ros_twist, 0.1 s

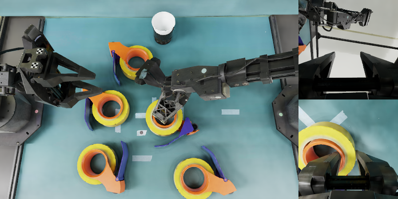R 30 -53 36, 0 1 -100, 79 -61 -1, 25. L 6 127 304, -1 -100 -1, 19 -1 98, 50. Camera -135 -4 679, 28 4 -96, 1 -100 -4

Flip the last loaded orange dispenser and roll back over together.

right_twist: {linear: {x: 0.003, y: -0.008, z: 0.085}, angular: {x: 0.04, y: -0.01, z: -0.02}}
right_gripper: {position: 0.000}
left_twist: {linear: {x: 0.000, y: 0.000, z: 0.000}, angular: {x: 0.00, y: 0.00, z: 0.00}}
left_gripper: {position: 0.050}
